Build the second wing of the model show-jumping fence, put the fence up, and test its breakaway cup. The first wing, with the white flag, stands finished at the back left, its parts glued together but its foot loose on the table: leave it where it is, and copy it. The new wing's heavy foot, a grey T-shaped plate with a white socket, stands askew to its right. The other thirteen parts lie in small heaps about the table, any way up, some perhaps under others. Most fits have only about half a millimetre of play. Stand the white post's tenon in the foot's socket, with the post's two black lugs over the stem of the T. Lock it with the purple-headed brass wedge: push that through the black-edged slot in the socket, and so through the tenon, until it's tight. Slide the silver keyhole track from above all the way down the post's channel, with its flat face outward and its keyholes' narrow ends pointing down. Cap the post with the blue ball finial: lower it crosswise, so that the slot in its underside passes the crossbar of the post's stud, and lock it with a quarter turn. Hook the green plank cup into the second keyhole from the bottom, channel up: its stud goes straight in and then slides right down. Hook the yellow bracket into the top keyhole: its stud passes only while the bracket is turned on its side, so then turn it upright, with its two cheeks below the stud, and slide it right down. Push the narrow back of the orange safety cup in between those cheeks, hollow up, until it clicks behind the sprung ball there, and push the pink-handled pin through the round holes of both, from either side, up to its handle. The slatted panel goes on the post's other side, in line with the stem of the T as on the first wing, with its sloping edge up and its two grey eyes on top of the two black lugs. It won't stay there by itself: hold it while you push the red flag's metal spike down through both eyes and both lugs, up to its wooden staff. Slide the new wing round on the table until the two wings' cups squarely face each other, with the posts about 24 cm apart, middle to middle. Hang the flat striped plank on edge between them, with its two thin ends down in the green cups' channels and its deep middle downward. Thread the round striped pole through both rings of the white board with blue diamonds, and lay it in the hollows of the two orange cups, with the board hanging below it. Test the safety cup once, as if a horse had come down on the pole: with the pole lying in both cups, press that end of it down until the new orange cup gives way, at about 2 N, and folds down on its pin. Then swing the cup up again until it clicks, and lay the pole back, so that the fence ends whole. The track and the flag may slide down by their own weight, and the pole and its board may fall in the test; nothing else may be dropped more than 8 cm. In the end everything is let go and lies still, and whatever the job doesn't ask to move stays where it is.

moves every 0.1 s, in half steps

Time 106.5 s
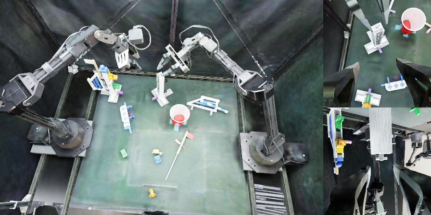C565 R498683378424548456550501413036 L479666378556583508515500401060

R500506500
hold
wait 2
R504498502 L491478493500504500500
R508494505 L485456483500506500500
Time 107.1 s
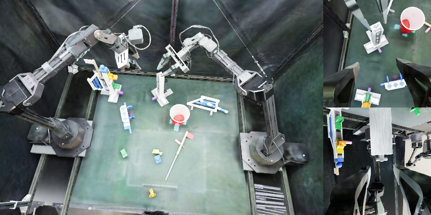C565 R498683378424548456550500413036 L478665377555583507513499401060

R513492507 L497474462502516500478
R519488511 L512500443504524500478
R519486511 L525522428502530502487
R519484511 L528540420500530502500
